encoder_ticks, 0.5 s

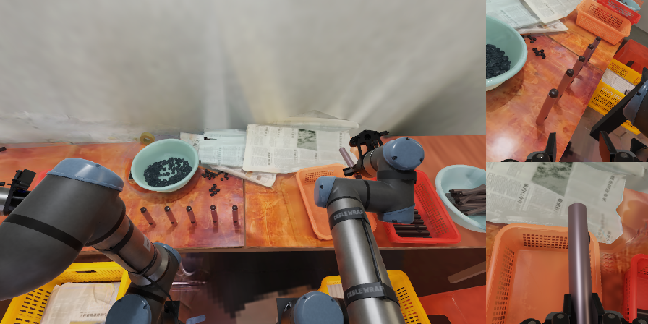R joints -98 -67 -125 -47 88 -20, 416 -453 291, 50 -11 -86, 14 -97 20, 22. L joints -15 -95 -97 -129 69 -224, 297 468 270, 15 -79 -59, -83 -43 36, 44. Camera -92 -52 964, 64 -1 -77, -2 -100 0
937,1283,622,1511,3045,1823,22,1874,972,942,585,2834,-495,44

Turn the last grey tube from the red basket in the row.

998,1156,662,1352,3249,2075,0,1874,972,942,585,2834,-495,43
